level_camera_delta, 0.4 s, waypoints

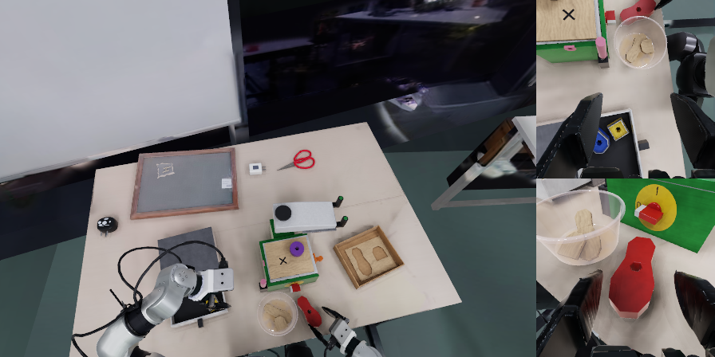R 158 1023 107, -68 37 63, 68 0 73, 62. L -97 845 146, 59 81 -3, 9 -11 -99, 57. Camera 1067, 1 87 50, 100 -1 0

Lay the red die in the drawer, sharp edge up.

R480527510500500500500 L500500500500500500499
